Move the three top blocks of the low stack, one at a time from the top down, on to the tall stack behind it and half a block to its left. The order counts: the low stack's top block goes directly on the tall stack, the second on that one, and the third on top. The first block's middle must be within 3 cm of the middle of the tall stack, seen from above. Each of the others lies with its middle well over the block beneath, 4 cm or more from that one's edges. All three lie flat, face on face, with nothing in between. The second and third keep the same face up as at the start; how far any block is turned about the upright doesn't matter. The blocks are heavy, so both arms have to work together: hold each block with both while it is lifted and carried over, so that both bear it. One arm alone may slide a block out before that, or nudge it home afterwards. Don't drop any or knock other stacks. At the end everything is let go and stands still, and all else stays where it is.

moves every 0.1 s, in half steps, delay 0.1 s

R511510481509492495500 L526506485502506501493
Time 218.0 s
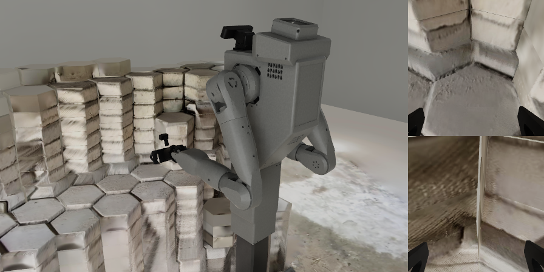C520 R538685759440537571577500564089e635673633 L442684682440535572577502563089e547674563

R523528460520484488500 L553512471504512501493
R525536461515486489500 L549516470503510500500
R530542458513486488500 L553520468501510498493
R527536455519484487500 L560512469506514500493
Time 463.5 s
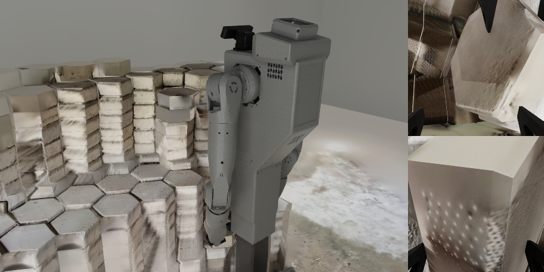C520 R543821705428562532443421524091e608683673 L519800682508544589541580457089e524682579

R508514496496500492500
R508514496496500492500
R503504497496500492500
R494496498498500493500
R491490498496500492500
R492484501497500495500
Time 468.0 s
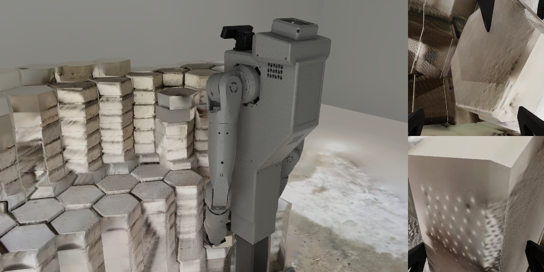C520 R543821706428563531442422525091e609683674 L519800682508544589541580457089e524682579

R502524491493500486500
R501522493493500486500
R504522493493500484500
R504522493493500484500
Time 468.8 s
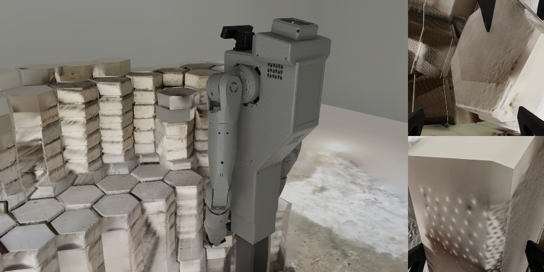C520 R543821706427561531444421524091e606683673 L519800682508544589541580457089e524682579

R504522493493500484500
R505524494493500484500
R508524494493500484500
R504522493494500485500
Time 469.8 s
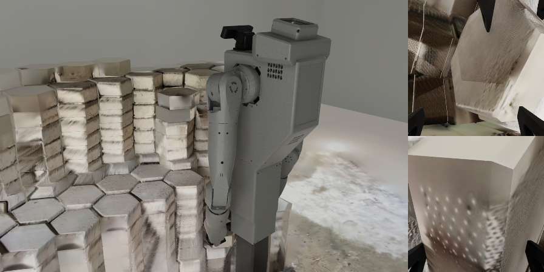C520 R543821706429563531442422525091e608683673 L519800682508544589541580457089e524682579

R481500495497500495500
R478502495
R477504496
R478504495
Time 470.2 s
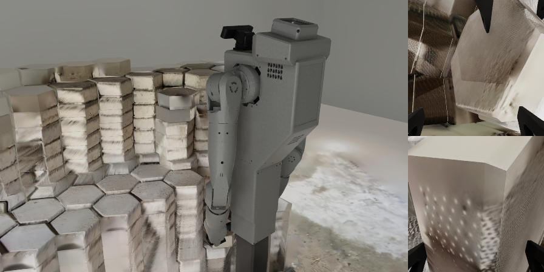C520 R543821706430565531441424525091e612683674 L519800682508544589541580457089e524682579

R478506495497500495500
R480506496497500495500
R480506496497500495500
R480506493497500495500
R481506495495500493500
R481506495495500493500
R481506495497498495500
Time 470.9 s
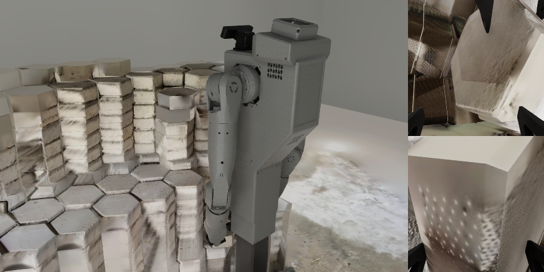C520 R542821706430564532441423525091e611683674 L519800682508544589541580457089e524682579

R481506495495498496500
R478504495
R481506497497500495500
R483506496497500495500
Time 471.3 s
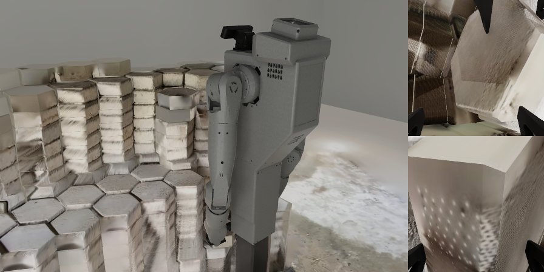C520 R542821706430564531441423525091e611683674 L519800682508544589541580457089e524682579

R483506496497500495500
R481506495497500495500
R481506495497500495500
R487502497
R491500498
R493500499
R500500500500500500500
R500500500500500500500
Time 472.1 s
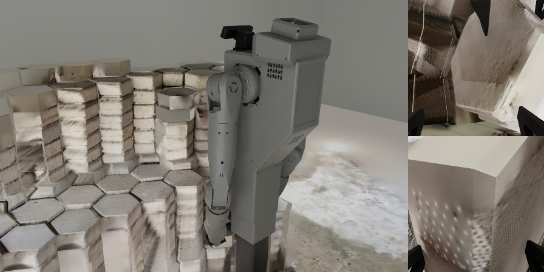C520 R541820706431565531440424525091e612683674 L519800682508544589541580457089e524682579

hold
hold
hold
hold
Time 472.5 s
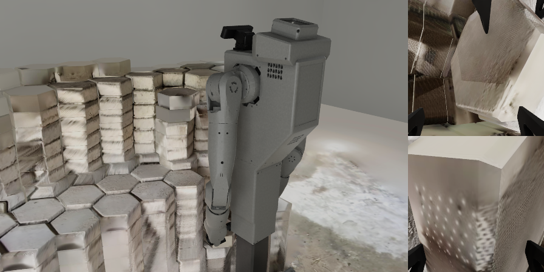C520 R542821706431565531440424525091e612683674 L519800682508544589541580457089e524682579

R503506497497500497500
R510512498495500496500
R514514496495500493500
R512516495496500492500
R512516495496500492500
R514518493496500492500
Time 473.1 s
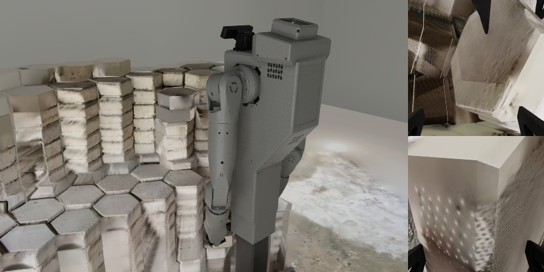C520 R542821706430565530440424526091e612683674 L519800682508544589541580457089e524682579

R516520493496500489500
R519522493498500490500
R519522493496500492500
R519522493496500492500
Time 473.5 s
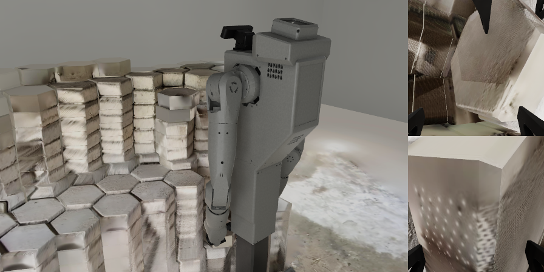C520 R542821706429564531442423525091e610683674 L519800682508544589541580457089e524682579

R519522493496500492500
R521524491496500492500
R521524491498500490500
R521522491498500490500
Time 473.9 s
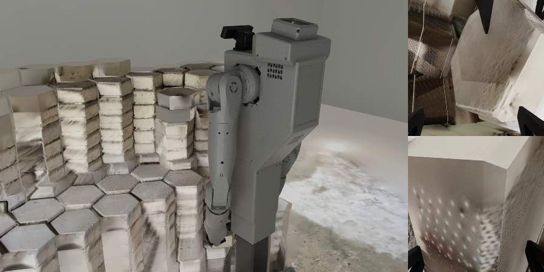C520 R542821706427561531444421524091e604683673 L519800682508544589541580457089e524682579

R519522493498500490500
R521522491496500489500
R521522491495500488500
R521522491495500488500
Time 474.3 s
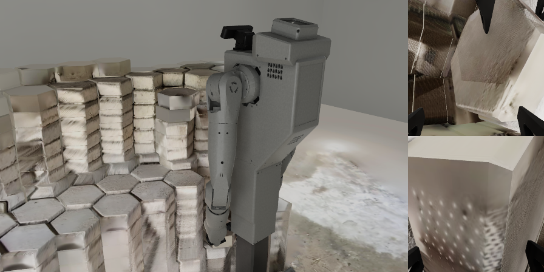C520 R542821707426560532445420524092e599683673 L519800682508544589541580457089e524682579

R521522494495500488500
R522522492496500486500
R521522494495500488500
R522522492495500488500
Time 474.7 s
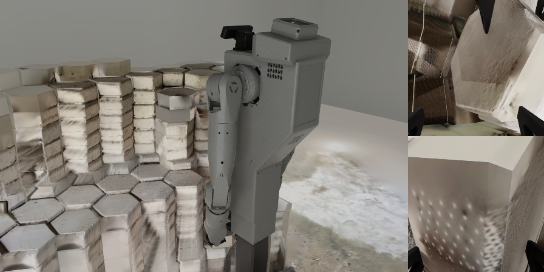C520 R542821707426560532445420524092e598683673 L519800682508544589541580457089e524682579

R522522492496500486500e508500499
R518520491496500486500e520502501
R521520494496498486500e517502501
R522522492493496486500e503500497
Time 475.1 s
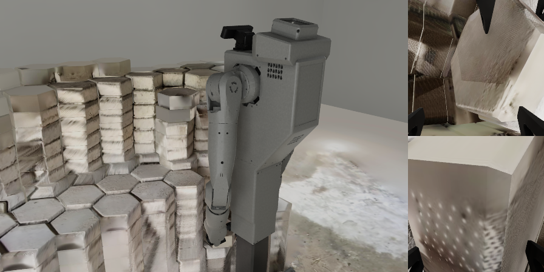C520 R542821707427560532445420524092e598683673 L519800682508544589541580457089e524682579

R521522491495502488500e489500491
R520522488495504488500
R522522490495500488500
R521522491495498488500
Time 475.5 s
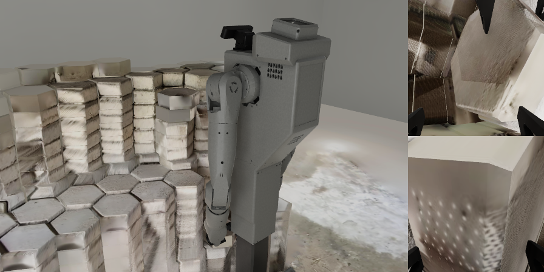C520 R542821707427560532445420524092e599683673 L519800682508544589541580457089e524682579

R521522491495498488500
R521522494496500486500e504500498
R521520494496500486500e511500499
R521522494496498486500
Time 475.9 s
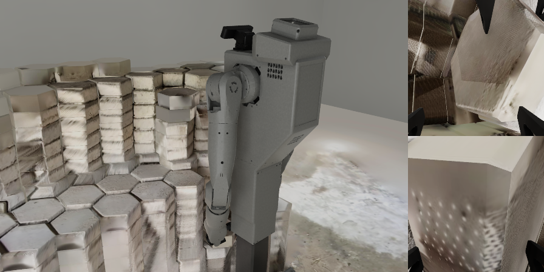C520 R542821707426560532445420524092e597683673 L519800682508544589541580457089e524682579

R523522491493500486500
R522522490495500488500e503500497
R522522490495500488500e500500497
R522522492496500486500
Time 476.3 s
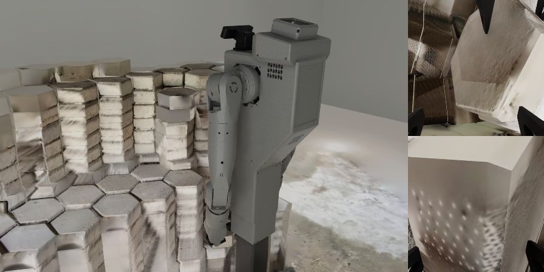C520 R542821707426560532445420524092e599683673 L519800682508544589541580457089e524682579

R521520494496500486500
R522522490495498488500e500500494
R522522492495498488500e486500491
R521522491495500488500
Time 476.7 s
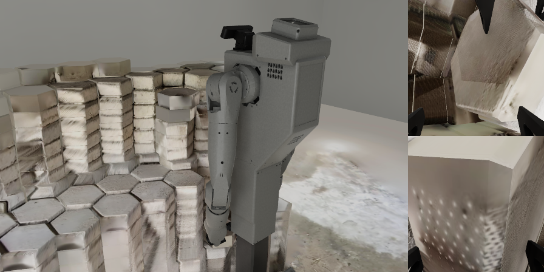C520 R542821707426560532445420524092e599683674 L519800682508544589541580457089e524682579

R518520491495498488500
R519520493495498488500
R518520491496498486500
R518520491496500486500
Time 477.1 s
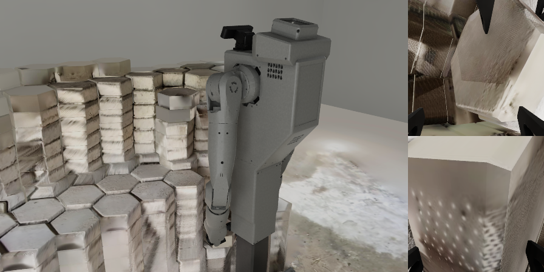C520 R541821707426560532445420524092e599683674 L519800682508544589541580457089e524682579

R522522492495500488500e489500491
R521522494495500488500e481500489
R519522490495502488500
R519520490496502486500
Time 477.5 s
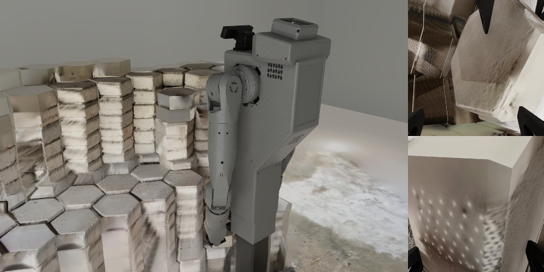C520 R541821707426560531445420524092e599683673 L519800682508544589541580457089e524682579

R522522492496500486500
R522522490495498488500e493500496
R522522492495500488500
R521522491495500488500
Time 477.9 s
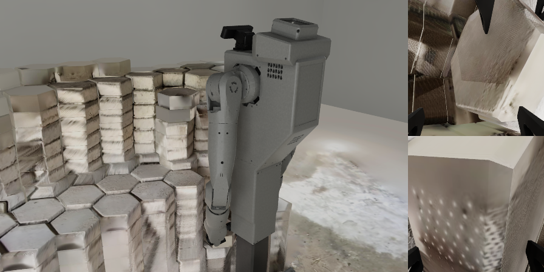C520 R542821707426560531445420524092e599683673 L519800682508544589541580457089e524682579

R521520491495500488500
R521522491495500488500
R522522490495500488500e498500496
R523522491496500486500e500500497
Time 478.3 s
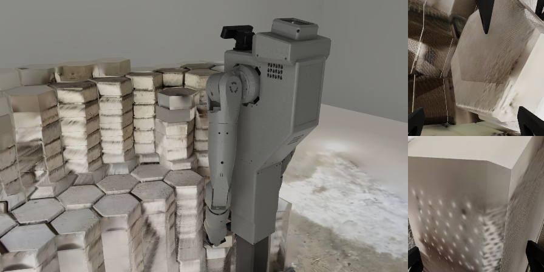C520 R541821707426560532445420524092e599683673 L519800682508544589541580457089e524682579

R518520491496500486500
R523522488495500488500
R523522491495500488500e491500495
R521522491495500488500
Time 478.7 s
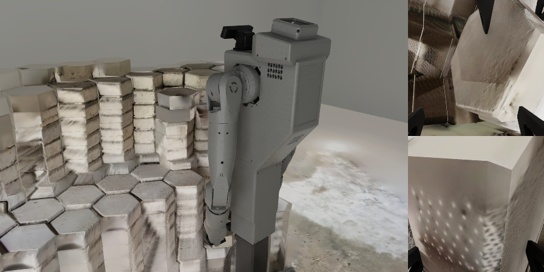C520 R541821707426560532445420524092e599683673 L519800682508544589541580457089e524682579

R519522490495500488500
R522522492496500486500
R522522492496500486500e508500499
R523522491495500488500
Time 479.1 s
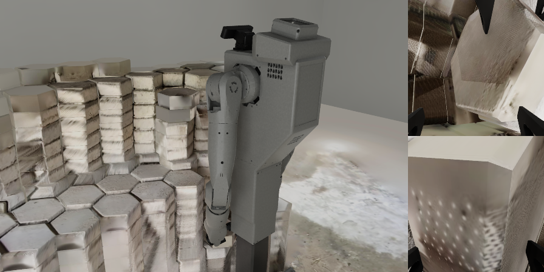C520 R541821707426560532445420524092e597683673 L519800682508544589541580457089e524682579

R523522491495498488500
R521520491495500488500e507500498
R521520494496500486500e511500499
R523522491496498486500e504500498
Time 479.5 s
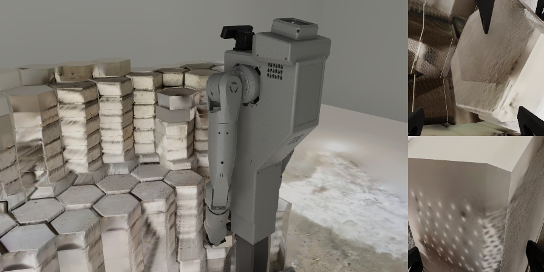C520 R541821707426560532445420524092e598683673 L519800682508544589541580457089e524682579

R522522490495500488500
R522522490495502488500
R521520494495500488500
R521520494495500488500
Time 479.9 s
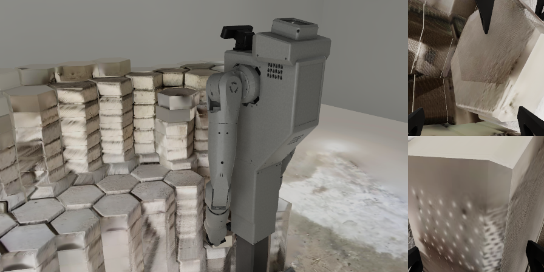C520 R541821707426560531445420524092e598683673 L519800682508544589541580457089e524682579

R519520493495500488500
R521520494496500489500
R519520493496500489500e491500498
R522522492496500486500e500500497
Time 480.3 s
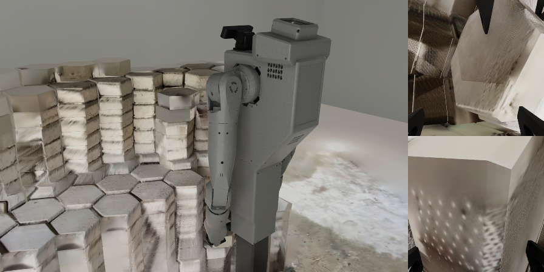C520 R541821707426560532445420524092e599683673 L519800682508544589541580457089e524682579

R519520493496500486500
R523522488495498488500
R523522491495500488500e491500495
R522522492495500488500
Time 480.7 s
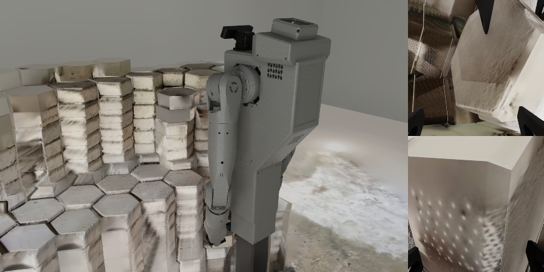C520 R541821707426560532445420524092e599683673 L519800682508544589541580457089e524682579

R519520490495498488500
R521520494496498486500
R521522491495500488500e497500495
R521522491495500488500e488500493
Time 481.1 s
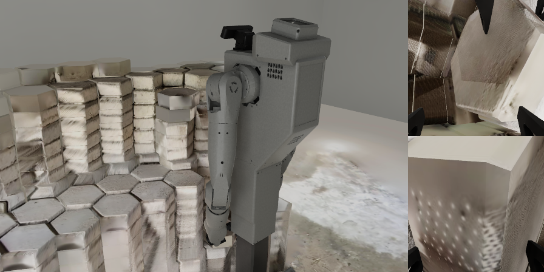C520 R541821707426560532445420524092e600683673 L519800682508544589541580457089e524682579

R523522491496500486500e494500492
R519520490495498488500
R520522488495500488500
R523522491495500488500
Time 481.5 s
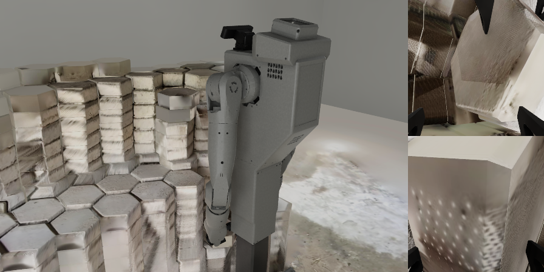C520 R541821707426560531445420524092e599683673 L519800682508544589541580457089e524682579

R522520492495500488500e501500496
R519520493495500488500
R523522488496500486500
R523522491496500486500
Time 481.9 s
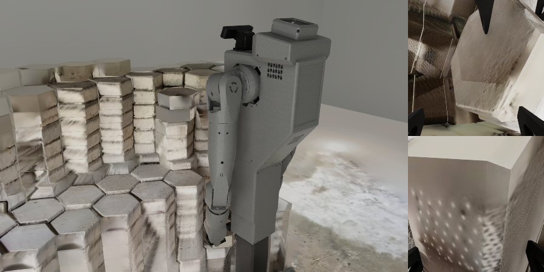C520 R541821707426560531445420524092e599683673 L519800682508544589541580457089e524682579

R519520493495500488500
R521520491495500488500
R519520493496500489500
R519520493496500489500e489500501
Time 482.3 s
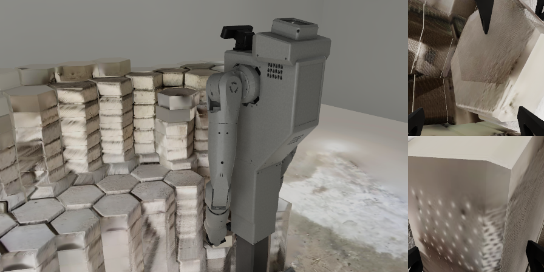C520 R541821707427560531445420524092e600683673 L519800682508544589541580457089e524682579

R522522490495500488500e496500499
R519520493495498488500
R519520490495498488500
R521520491495500488500
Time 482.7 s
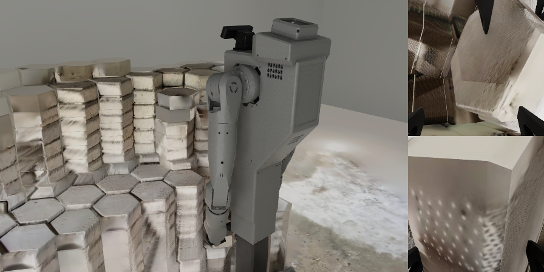C520 R541821707426560532445420524092e598683673 L519800682508544589541580457089e524682579

R521520491495500488500
R519520493496500489500e475498495
R519522493496500489500e461498493
R520522488496502489500
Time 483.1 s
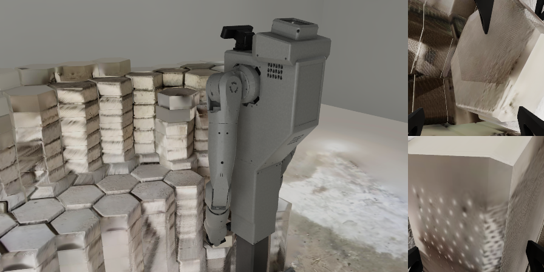C520 R541821707426560531445420523092e598683673 L519800682508544589541580457089e524682579

R522522487495502488500
R519520490495500488460
R521522491495500488460
R522522492495500488460
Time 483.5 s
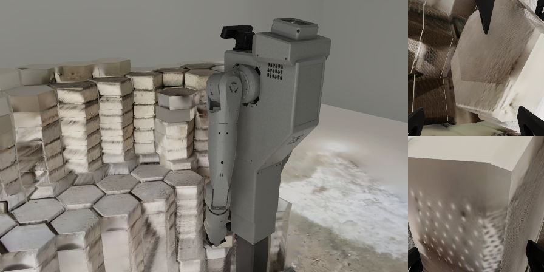C520 R541821707426559532446420524092e594682672 L519800682508544589541580457089e524682579

R522520492495500488490e510500501
R524522494495500488490e510502501
R518516491496498489490
R513510497498500493490
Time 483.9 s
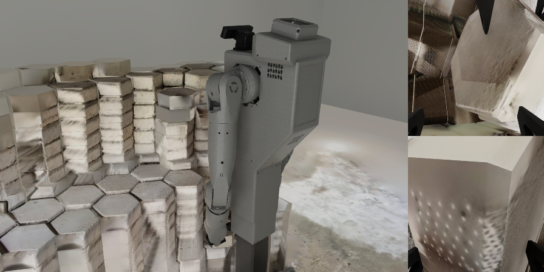C520 R541821707426560532446420524092e596683672 L519800682508544589541580457089e524682579

R506506500498500496490e532502509
R499500502500500500490e511500509
R495496506502498501490e508500509
R487490510503498505490
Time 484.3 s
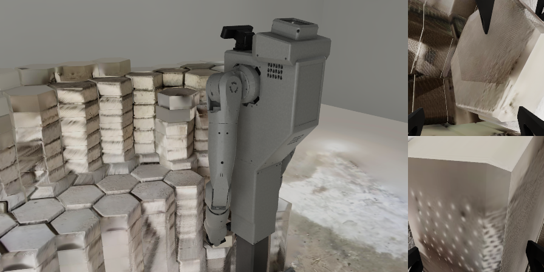C520 R541821707427560532445420524092e598683673 L519800682508544589541580457089e524682579

R485488506505498507490
R483484504504500508490e497500500
R485486506504500508490e512500502
R486488504502498507490e504500501
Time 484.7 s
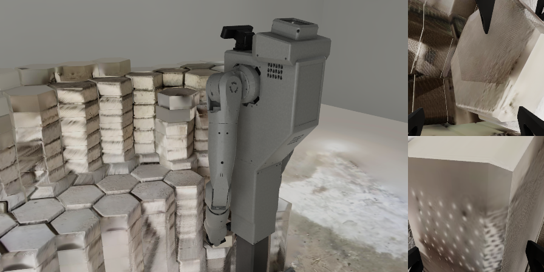C520 R541821707426559532446420524092e597683673 L519800682508544589541580457089e524682579

R485486508505498507490
R486486507505500507490
R486488504503500505490
R487488503503498505490
